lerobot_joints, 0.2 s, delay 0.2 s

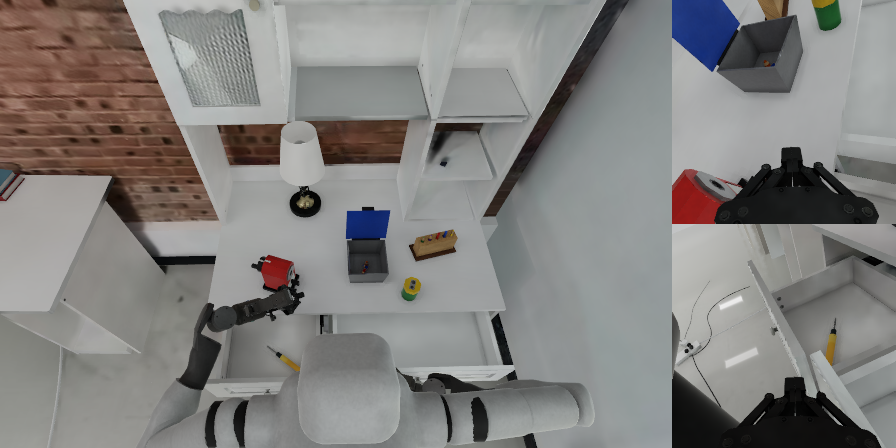R joints 26 75 -98 -126 39 -18 4, 143 -19 17, 22 92 -32, 92 -31 -25, 0. L joints 10 47 -1 -125 -11 17 -52, 376 111 131, 45 -77 -45, -88 -29 -38, 0. Camera -96 25 1195, 57 -2 -82, -2 -100 1
{"right_j1.pos": 26.2, "right_j2.pos": 74.7, "right_j3.pos": -98.3, "right_j4.pos": -126.2, "right_j5.pos": 39.0, "right_j6.pos": -17.9, "right_j7.pos": 3.9, "right_grip.pos": 0, "left_j1.pos": 10.3, "left_j2.pos": 46.5, "left_j3.pos": -1.2, "left_j4.pos": -125.1, "left_j5.pos": -11.3, "left_j6.pos": 16.7, "left_j7.pos": -51.7, "left_grip.pos": 0}

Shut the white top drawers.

{"right_j1.pos": 20.6, "right_j2.pos": 80.9, "right_j3.pos": -101.9, "right_j4.pos": -125.1, "right_j5.pos": 29.8, "right_j6.pos": -25.6, "right_j7.pos": -5.2, "right_grip.pos": 0, "left_j1.pos": 16.8, "left_j2.pos": 39.9, "left_j3.pos": -1.7, "left_j4.pos": -125.1, "left_j5.pos": -14.4, "left_j6.pos": 11.1, "left_j7.pos": -48.4, "left_grip.pos": 0}
